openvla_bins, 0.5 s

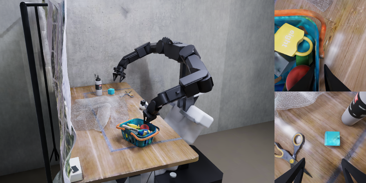R -191 -103 2332, -30 94 -16, -85 -19 50, 69. L 58 197 1578, -37 75 55, 72 -15 68, 18. Camera 824, 0 -94 -34

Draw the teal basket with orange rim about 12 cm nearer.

128 128 128 128 128 128 178 147 94 103 128 129 126 122
